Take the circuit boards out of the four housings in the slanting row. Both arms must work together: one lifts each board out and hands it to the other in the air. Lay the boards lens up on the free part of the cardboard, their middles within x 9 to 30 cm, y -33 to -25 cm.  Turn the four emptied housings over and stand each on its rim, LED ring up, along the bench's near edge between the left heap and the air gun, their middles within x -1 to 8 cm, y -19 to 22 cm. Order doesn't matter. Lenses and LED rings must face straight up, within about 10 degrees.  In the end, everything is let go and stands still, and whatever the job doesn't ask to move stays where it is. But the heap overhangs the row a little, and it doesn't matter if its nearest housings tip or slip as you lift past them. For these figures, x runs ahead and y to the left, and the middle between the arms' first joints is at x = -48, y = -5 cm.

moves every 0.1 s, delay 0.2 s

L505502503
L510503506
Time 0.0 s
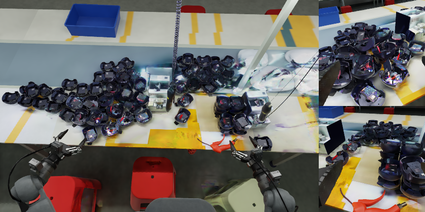C560 R596732342477526594597501523101e602741185 L404732347538528588592500460100e415749209

L524507515497504503500
L534509521494508506500e470482509
L545511528491512509500e454472519
L551519529488514511500
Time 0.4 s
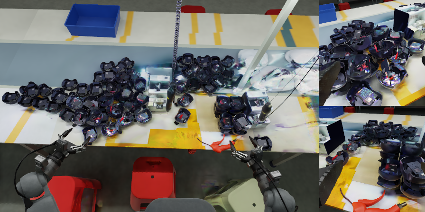C560 R596732342477526594597501523101e602741185 L410734352540532586591501458100e413748212

L553519531488515511460
L552519532488514511460e450454553
L550520533488514512465e445432558
L549525530487514513484
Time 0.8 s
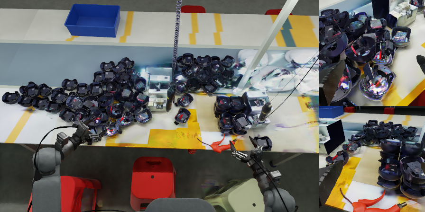C560 R596732342477526594597501523101e602741185 L430740364549551571580506441081e394735226

L546527530487514513495
L547527531487514513500e492437586
L548531535486515514500e506436597
L549536539485517517500e522432608
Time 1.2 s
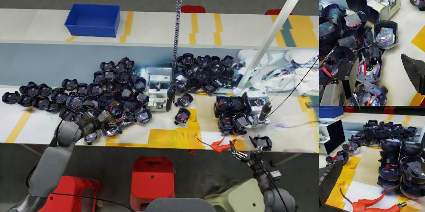C560 R596732342477526594597501523101e602741185 L450748375553567552567505426056e380712251

L547540540485517518500e536441608
L542542540486516519500e548451604
L526535534491511516500e542465576
L510522524497504509500e526483538
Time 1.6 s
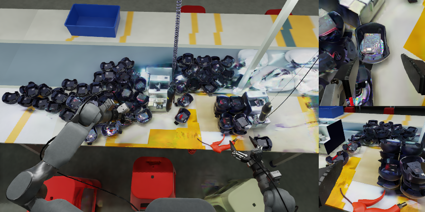C560 R596732342477526594597501523101e602741185 L469760384552580531552499415056e385699277

L497515510499499503500
L500509503
L501503501
L501502500e500495501
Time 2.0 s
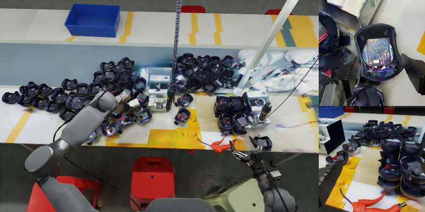C560 R596732342477526594597501523101e602741185 L474769391544587523546500411056e396692295

Le500495501
hold
hold
hold
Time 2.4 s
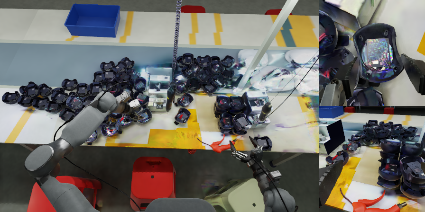C560 R596732342477526594597501523101e602741185 L475770391545587523546500411056e396691296

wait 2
L502506501
L504512501499501501500
L507519500
L509522501
L507521501e509498509
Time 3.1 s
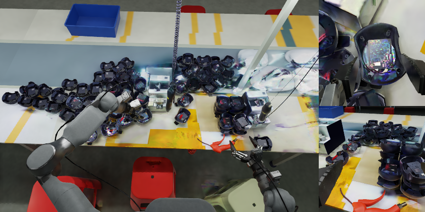C560 R596732342477526594597501523101e602741185 L476772392544587523546500411056e397692297

L507518501e508494509
L502511502
L501506501
L500503500
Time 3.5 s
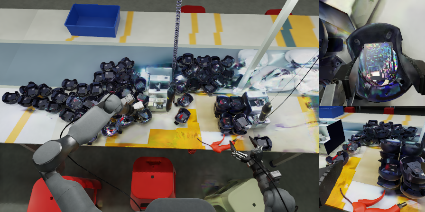C560 R596732342477526594597501523101e602741185 L479779393544587522546500411056e400692300

L501502499
L501502498e502497502
L501502498
hold
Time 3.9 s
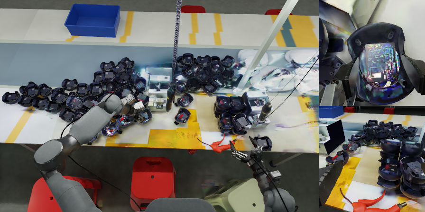C560 R596732342477526594597501523101e602741185 L479780394544587522546500411056e401692300

hold
hold
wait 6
R494501501 L500499500499500500472
R487501501 L501499500499500500472
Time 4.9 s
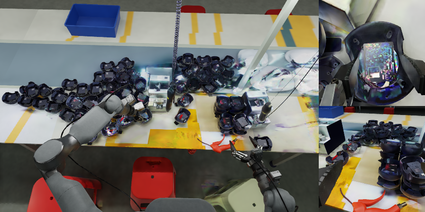C560 R596732342477526594597501523101e602741185 L479780393544587522546499411056e401691301

R471502502498499505500e506495499 L500500501500500500481
R460504504496498509500e510496503 L499501500500500500489
R454506503492496516500 L500496501500500500489e502486504
R454504504490496523500 L501491502500500500489e503482505
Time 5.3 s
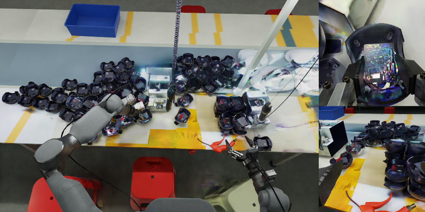C560 R589732343476526594597506523101e602742186 L480780393544587522545499411040e401690301

R457501506490496525500e509508519 L502473505500500499490
R457501506490496525500e525495516 L505459505500500496490
R459507505488496523460 L504454503500499485490
R458506505488496524460 L503457501499498474490
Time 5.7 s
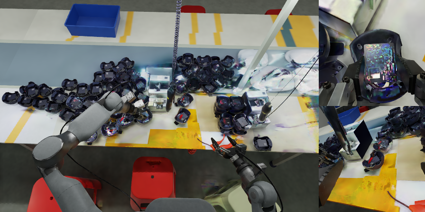C560 R571734344462529588588542525101e604745192 L480774394546587521546497411040e401686301

R458503506489496524460e504509520 L500468493498497472490
R458504506489496524461e503508519 L505474485497497472490
R459506507489496524473 L513477478497498471490
R459506508489496525485 L515481475498498471490
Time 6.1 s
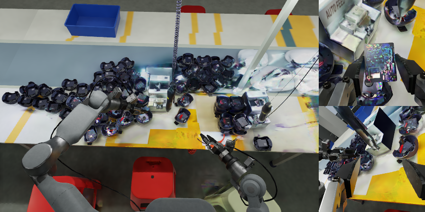C560 R553736346447527580565574519053e607748200 L484756392573565521544480412040e394688294

R459504509489496525500e501507520 L516485472497498471490
R459504509488496525500e508503520 L517486471497498471490
R459508508488496524500 L518487470497499471490
R459507510488496524500 L518488470497499471490
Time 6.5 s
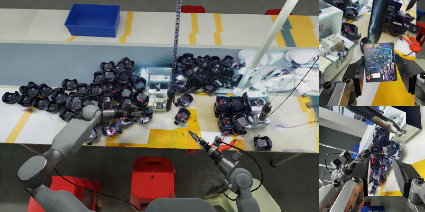C560 R536736349434516573532595508033e605753208 L490746383593528523533460415040e389697285

R462505512489496523500e493509521 L517490471497499472490e504537484
R466504513490497521500e498506522 L519491470497499473490e508540486
R472506511493498513500 L516492476498499479490
R477503511496499508500 L514494480499500485490
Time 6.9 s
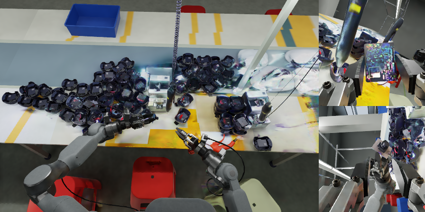C560 R520737354426503568497600492033e601757215 L497740372596489525515447417040e389709280

R487500508498499504500 L508493488500500492490
R493501505e508498510 L507496490499500497490
R498501503e511496506 L502496496
L500498498
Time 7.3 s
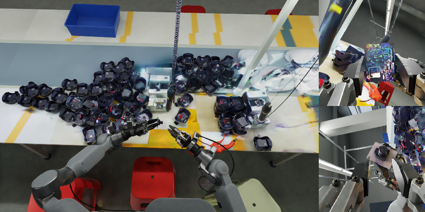C560 R513738357425499566486598487033e597759221 L502738365592472526506443418040e392717277

hold
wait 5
R495500503
R490501507500499501500
R485501511
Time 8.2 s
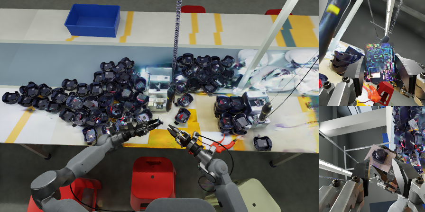C560 R512739358425499566487598486033e599759223 L502737364592471526506443418040e391717276

R483502513
R485500511e497502516
R489500508e501501514
R494500505500500500474
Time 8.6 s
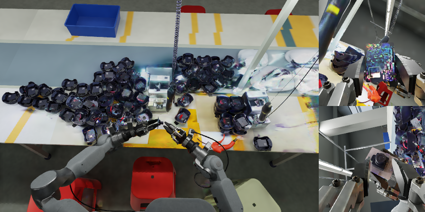C560 R506739362425498566486598486033e596761228 L502737364592471526506443418040e391717276

R497501502500500500474
R498500501500500500483
R499500500500500500492
R499500500500500500492
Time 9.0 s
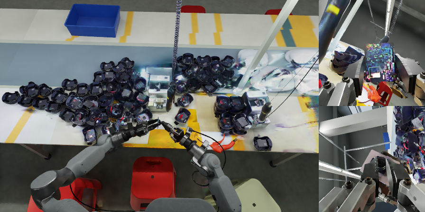C560 R504739364425498566486598486015e596761231 L502737364592471526506443418040e391717276

R499500500500500500492
L501501500500500500516
L501501499500500500516
R505499501 L496502498500500500512
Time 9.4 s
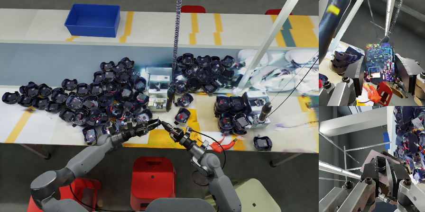C560 R504739364425498566486598486015e596761231 L502737364592471526506443418041e391717276

R510498502 L492503498
R526499501501500497490 L478507498501499504500
R539500499500500494490 L468510498501498508500
R551503496500501485490e548474495 L466511501501497518500
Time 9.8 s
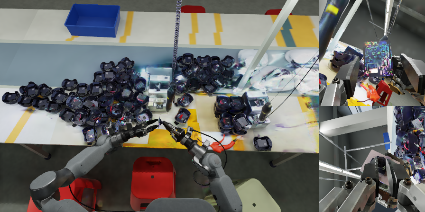C560 R507739364424498565486598486015e599759231 L500738363592472526506444418054e390715275

R554504492501500478490e556466496 L472508501502496524500
R555504494501500475490 L473501503504496526500e478465475
R554505496500500475490 L475503502504496526500
R551505509500500475490 L474499506505495525464
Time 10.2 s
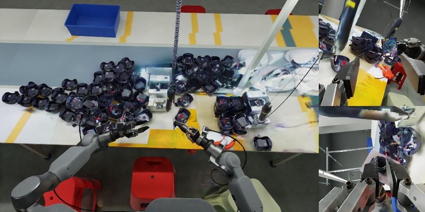C560 R527742363426517566510598485015e616749230 L487744363595498530525449417054e382704267

R549505522500500475490 L474500506504496526464
R542503536501500475490e526469541 L474499507504496526475
R536504543501500475490e518472550 L474498509504496526492
R530504548500500475490 L475499509504496526500
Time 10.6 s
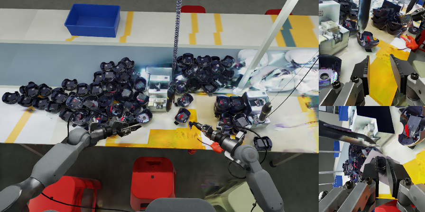C560 R548746368438544565545588484015e630737236 L475747365587533536547468418023e376693259

R525503551500500475490 L476499510505496526500
R520501554500500476490 L477502510505496526500
R518502554500500476490e488480561 L478504510504496526500
R517507553500500476490e487475557 L480507511504497525500
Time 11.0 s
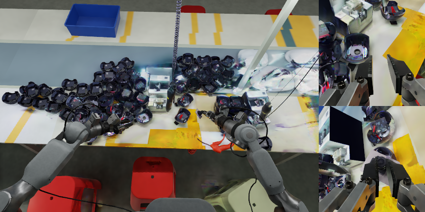C560 R561749387459564565575565484014e631729259 L463750369565563544560493420019e375687256

R519513552499500474490 L484508512504497525500
R516522548499500475490 L486513512504496526500
R514527546499500476490 L488516511504497527500
R512537537498500477490e478483536 L481522512503496530500e528416554
